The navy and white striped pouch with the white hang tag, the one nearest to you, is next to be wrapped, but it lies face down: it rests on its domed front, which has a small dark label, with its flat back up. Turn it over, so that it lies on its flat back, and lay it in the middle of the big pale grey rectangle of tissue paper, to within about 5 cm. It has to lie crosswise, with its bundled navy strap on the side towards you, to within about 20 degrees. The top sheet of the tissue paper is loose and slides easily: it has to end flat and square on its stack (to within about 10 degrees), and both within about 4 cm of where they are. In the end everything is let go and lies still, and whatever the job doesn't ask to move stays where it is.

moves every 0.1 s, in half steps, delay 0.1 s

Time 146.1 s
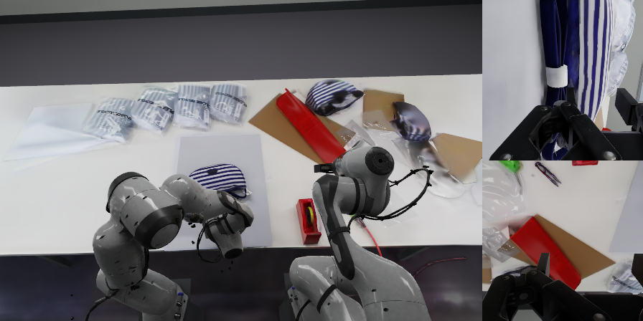C555 R581702381499587549400499499089e569661230 L471777394478542588491409541052e440642315

L485432459492496495500
L485456461492496495500
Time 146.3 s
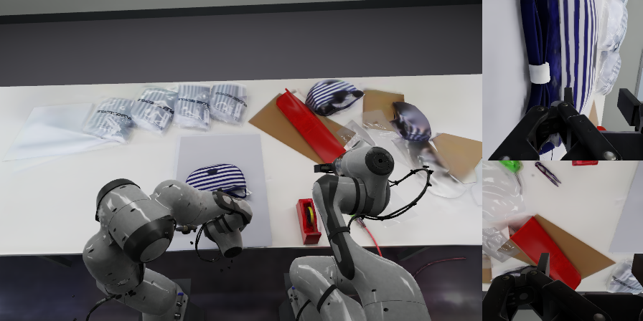C555 R581702381499587549400499499089e569661230 L471770394478541588491409540056e437638308

L485478461490496495500
L487498463490496495500
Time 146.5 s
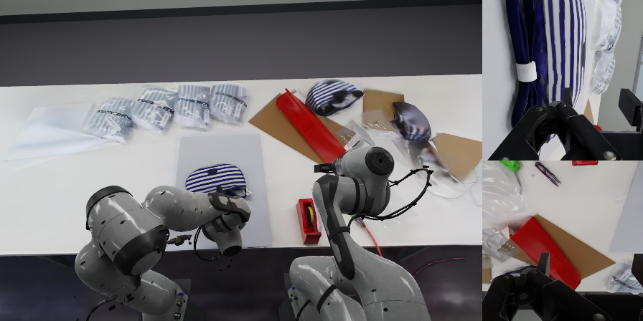C555 R581702381499587549400499499089e569661230 L471765393478541589491409540057e435636302

L489512465488494495500
L489518465488494495500
